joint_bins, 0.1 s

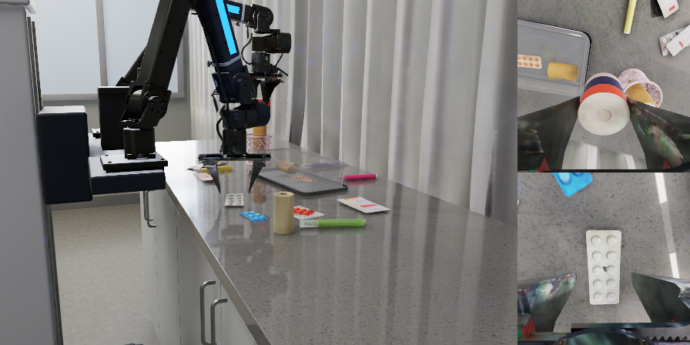R joints 24 111 40 -19 -1 -49, 228 -153 31, -1 -1 -100, -94 33 1, 68. L joints -9 127 114 -79 -1 -28, 418 183 216, -1 1 -100, -32 95 1, 53. Camera -118 -1252 311, 34 92 -20, 94 -35 0

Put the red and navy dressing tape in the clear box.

128 128 128 128 128 128 207 122 131 130 129 128 127 116
